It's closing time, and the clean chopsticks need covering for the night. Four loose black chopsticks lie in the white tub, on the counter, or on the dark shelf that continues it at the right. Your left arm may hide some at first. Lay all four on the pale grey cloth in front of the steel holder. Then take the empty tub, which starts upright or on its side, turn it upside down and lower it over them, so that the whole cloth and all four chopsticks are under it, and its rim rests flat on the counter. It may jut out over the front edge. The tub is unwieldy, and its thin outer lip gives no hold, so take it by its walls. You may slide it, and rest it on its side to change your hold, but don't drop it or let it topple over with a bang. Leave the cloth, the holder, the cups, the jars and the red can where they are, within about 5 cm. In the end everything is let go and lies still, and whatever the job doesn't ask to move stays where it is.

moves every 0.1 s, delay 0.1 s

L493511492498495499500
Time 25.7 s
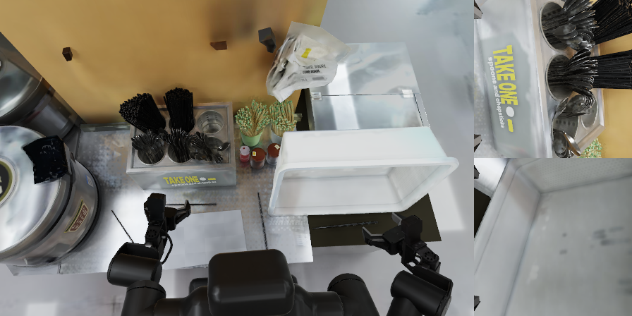C569 R609763303465559573591503542107e584743193 L443762321506559581600502491107e435754204

L486521483497490498500
L482529477495487497500
L489520484496492498500e501490479
L489519485497492498500e496489480
L481523481496490499500
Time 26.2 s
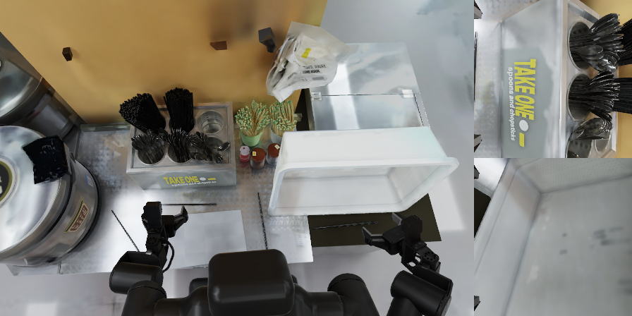C569 R609763303465559573591503542107e584743193 L437770314495562579600498508107e440751195

L481530476495488498500
L488518485497492499500
L489518484495493498500e496492488
L483520482495491498500e495491489
L476526477494489498500
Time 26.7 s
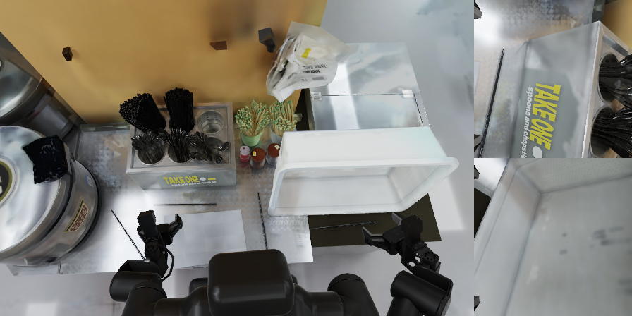C569 R609763303465559573591503542107e584743193 L429781306485568572597496524107e441747187

L486517485496493498500
L485514485495494498485e492496496
L479517482493493498485e488497498
L471521477491492498488
L482513486494495498500
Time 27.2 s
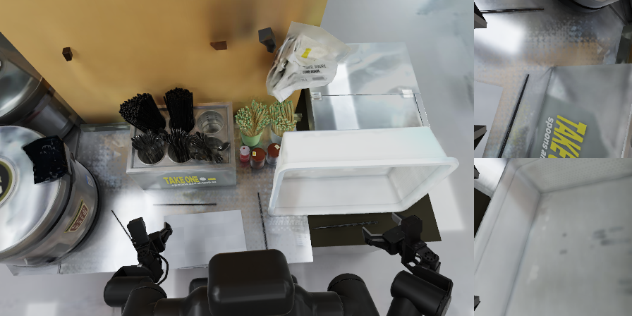C569 R609763303465559573591503542107e584743193 L421789298480575563593495536093e440745184

L480510488494495499480e488500503
L476513484492495497481e482501505
L470515481490494498485
L477509487493495499500
L482507491495496498480e483498503
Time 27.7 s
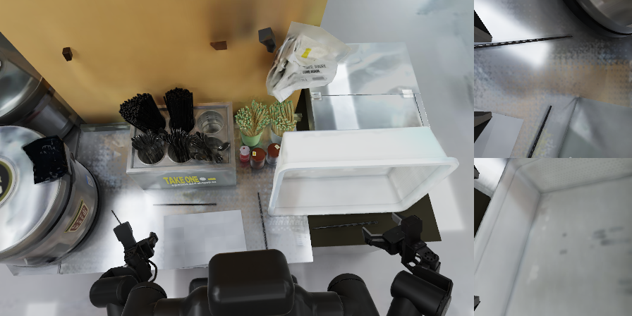C569 R609763303465559573591503542107e584743193 L410796290478584549589497545073e436746187

L483508490495497498481e477494499
L482508488494498499486
L487506490495498499500
L488504495497498500500e483493498
L491503496498498500500e478489495
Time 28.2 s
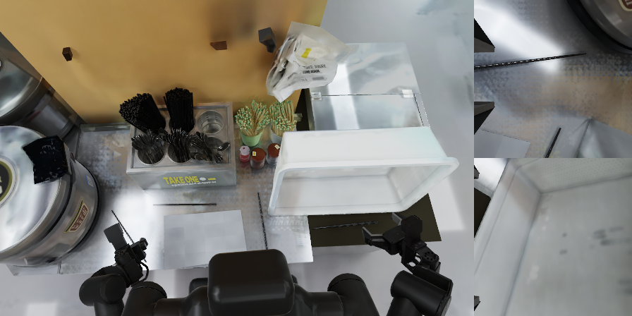C569 R609763303465559573591503542107e584743193 L404799286478588542587498549054e430745188

L494505493497499499500
L496505494497499499500
L493503496
L494502498499499500500e485492498
L494502497498499499500e484491497
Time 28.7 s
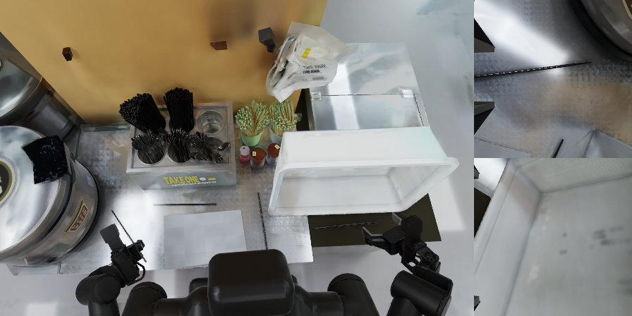C569 R609763303465559573591503542107e584743193 L401801284478590539586499551054e425742188

L497504495
L498502498
hold
hold
L492510508500497501500
L485520517500494501500
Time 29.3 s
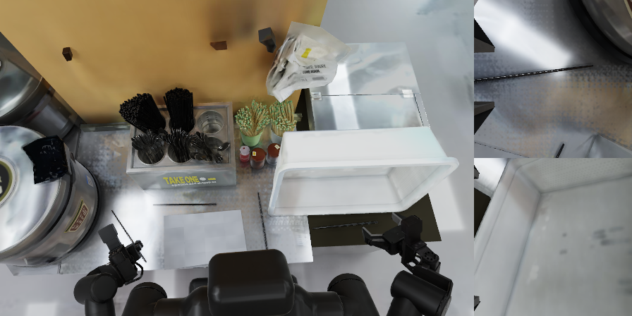C569 R609763303465559573591503542107e584743193 L399802284478591536585500552054e421741188

L486523523500494499500
L486523524500494499500
L484524524501493500500
L490519518501495500500
L493515513e494504514
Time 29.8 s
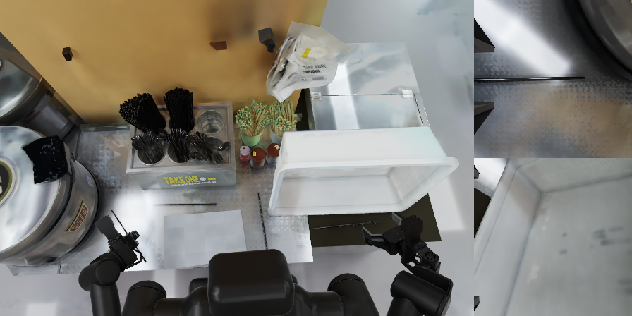C569 R609763303465559573591503542107e584743193 L392814294474591534579500561054e421748199

L493515512500498500500e492502513
L494515509
L497514507
L499508504500500500460
L500502502500500500460
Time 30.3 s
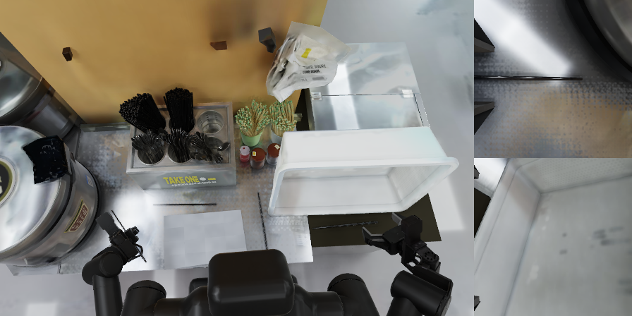C569 R609763303465559573591503542107e584743193 L389821298473591533577500564043e419749204

L500500501500500500460
L500500501500500500476
L500500500500500500490
hold
hold
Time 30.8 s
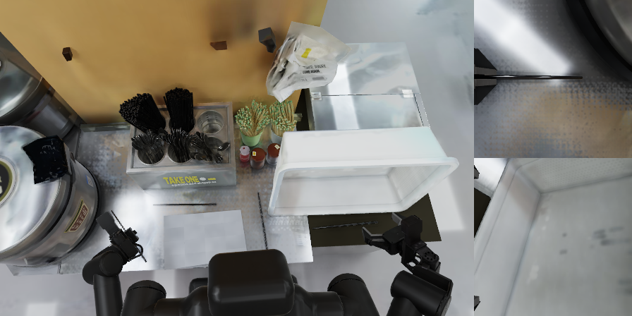C569 R609763303465559573591503542107e584743193 L389821298473591533577500564005e419749204

hold
L500477500
L500455500
L497465503
L497488502
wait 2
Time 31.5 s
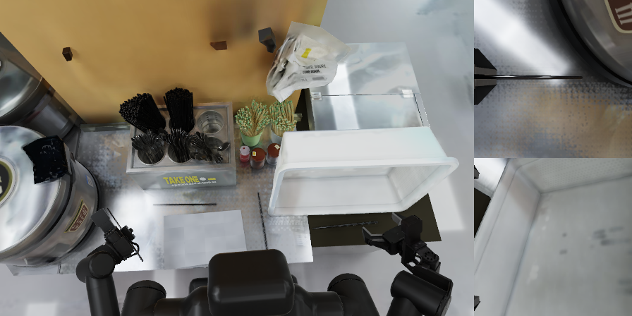C569 R609763303465559573591503542107e584743193 L389810298473591533577500563005e417748203

hold
L511500499500508500496
L521500498500517500496
L526502494499520501496
L526503493499520501496
L527503493499520500496
L526502493499520500496
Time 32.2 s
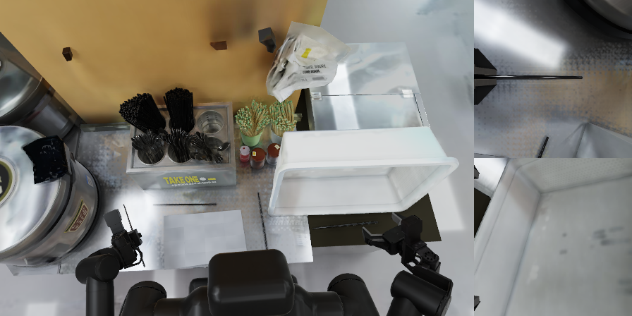C569 R609763303465559573591503542107e584743193 L401810297485590541593499536005e411742199

L527503493499520501496
L527503493499520501496
L528503493499521500496
L527503493499521500496
L527503492499520500496
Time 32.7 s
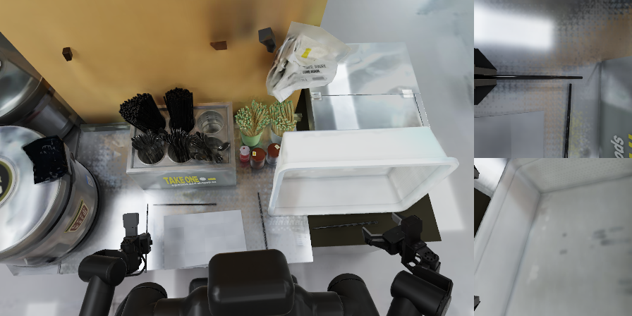C569 R609763303465559573591503542107e584743193 L414810295500590543600499500005e401732198

L528503492499520500496
L528503492499520501496
L527503493499520501496
L528503493499520500496
L527502493499520500496
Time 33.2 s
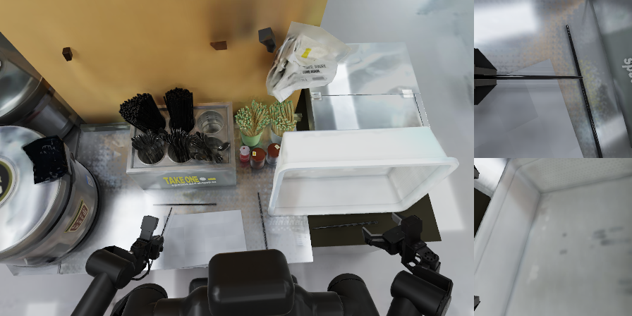C569 R609763303465559573591503542107e584743193 L427811292514590540594500466005e391724203

L528502494499520500496
L527502496500520500496
L527502496500521500496
L527502495500521500496
L527502496500520500496e495501520
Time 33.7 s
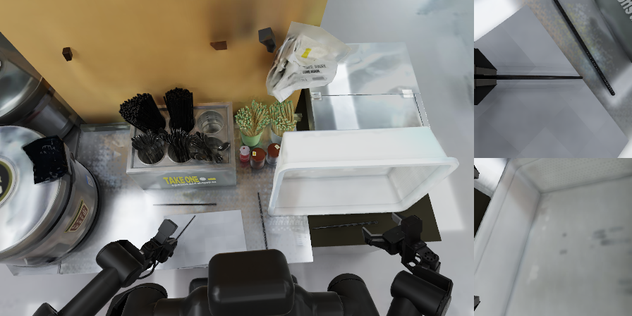C569 R609763303465559573591503542107e584743193 L441811289528590532576500435005e385720214

L528502496500520500496e498504519
L528501496500520500496
L527501496500520500496
L526502497500520500496
L526502497500520500496
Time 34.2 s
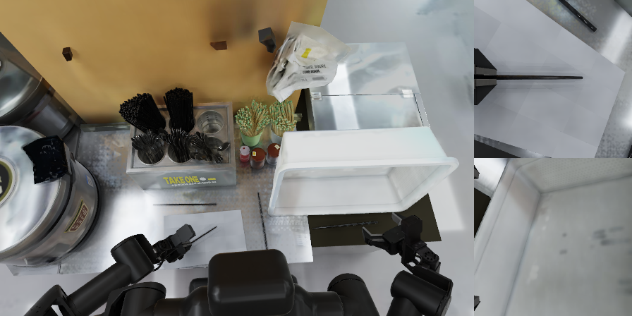C569 R609763303465559573591503542107e584743193 L454812287537590520548500412005e384722223

L526502497500519500496
L526502497500518500496
L516502498500511500496
L513505498500508500496
L512507498500509500496
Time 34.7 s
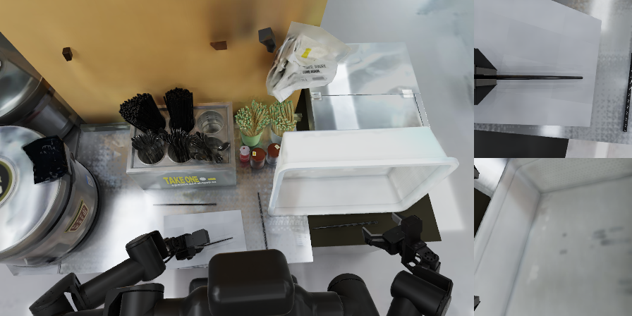C569 R609763303465559573591503542107e584743193 L464813285541591510524500403005e386727229

L513506497500509500496
L506508499500506500496
L504508499499503500496
L501509499
L502507499500502500496
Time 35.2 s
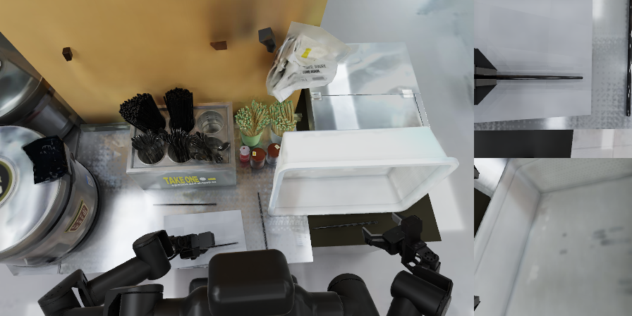C569 R609763303465559573591503542107e584743193 L468816285542590506516500401005e388729232

L501507498
L501507499
L502507499500501500496
L501504499500501500519
L500502499500501501519
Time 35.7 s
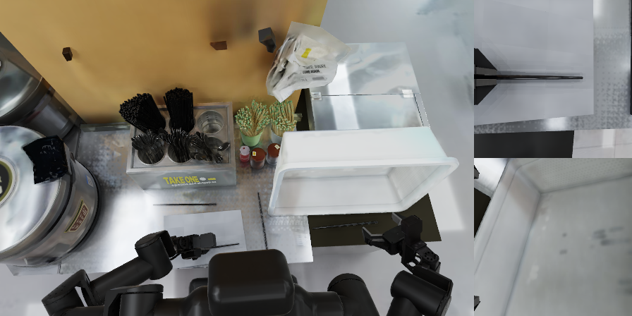C569 R609763303465559573591503542107e584743193 L469819285543590506514500401006e389731232

L500501499500501501516
L501501499500500500505
hold
hold
hold
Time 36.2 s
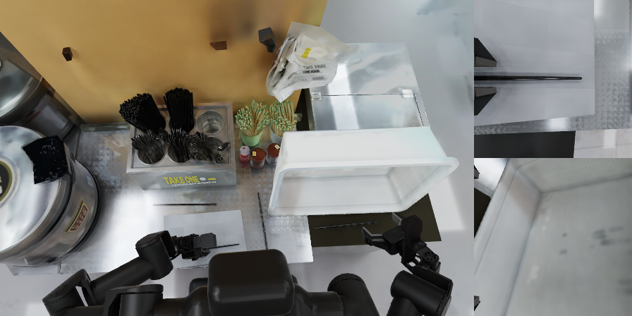C569 R609763303465559573591503542107e584743193 L469819285542591506513500401023e389730232

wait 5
L491486506501500499500
L483472512502499498500
L473474520504498498500
L472483521505498498500
L472490518504497499500
L472492519504498499500
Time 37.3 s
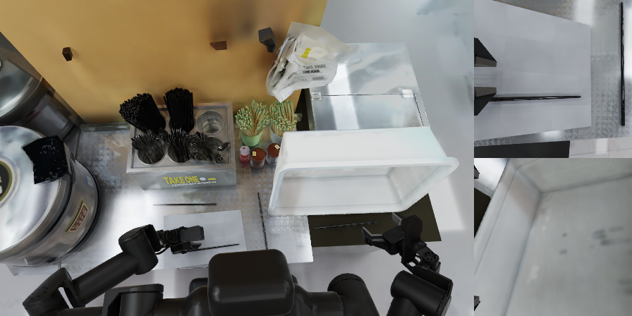C569 R609763303465559573591503542107e584743193 L459809293546588512517505401023e383720232

L470494522503499499500
L468494524503499500500
L469494525503501501508
L470493527503502501508
L470493528504502502506
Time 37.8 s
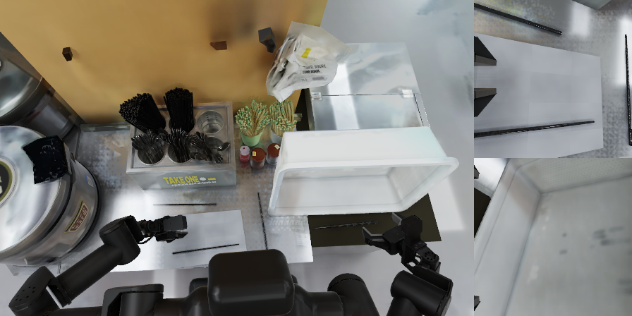C569 R609763303465559573591503542107e584743193 L447807303548586515516508402027e380715233

L471493529503503503513
L472493529502504504512
L475492530502504503508
L484494520502503502500
L487495517502502502512
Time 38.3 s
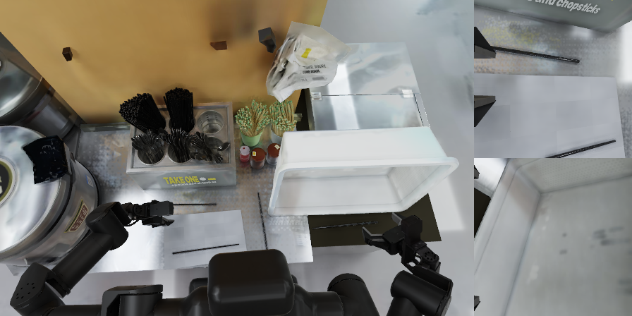C569 R609763303465559573591503542107e584743193 L434804316545588515509512401041e381716237

L488496515501503502512
L488496515501503502508
L491497512500502502500
L493498510500502502500
L494498508
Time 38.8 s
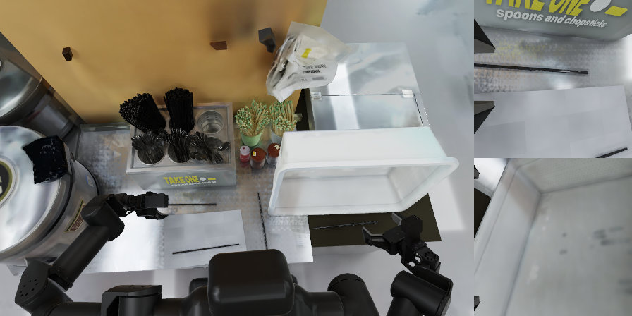C569 R609763303465559573591503542107e584743193 L429802322543589514504513401052e382718240

L494499506
L495499505500501501500
L496499506500502501500
L496499506
L496499505500501501500
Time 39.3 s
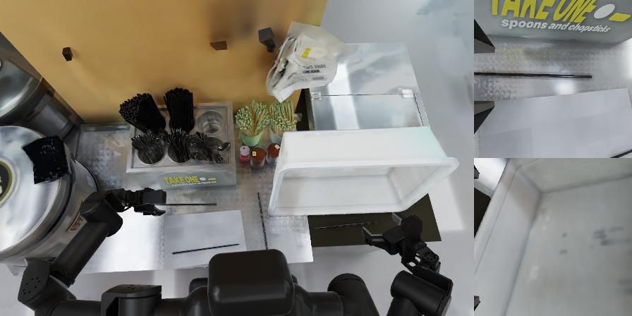C569 R609763303465559573591503542107e584743193 L427802325543589513502513401052e383719241

L498499502
hold
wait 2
R499501502500499500500e502500502
R496504509501495499500e507501506
R492508518502490499500e515502513
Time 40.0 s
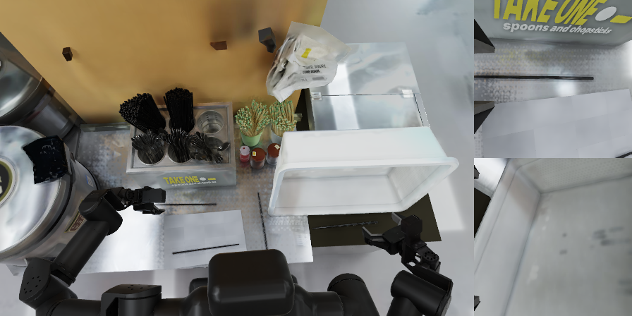C569 R609763304464559573590502543107e585743194 L427802325543590513502513401052e383719242

R487513526503486498500e522502519
R483518530503482497500e527502525
R480523531502478495500e531500531
R479528530502475494500e534497535
R480532525501473492500e536493538
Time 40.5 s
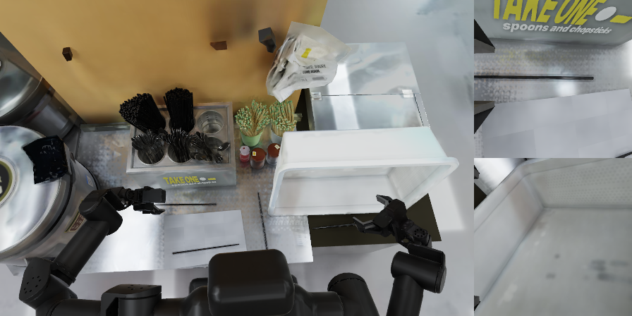C569 R601772319445559559569492572107e599742207 L427802325542590513502513401052e383719242

R485537517499473490500e536489540
R493539510497473488500e535485540
R503541501495473486500e533481540
R515539493494474485500e530477538
R528535486493477485500e527475534
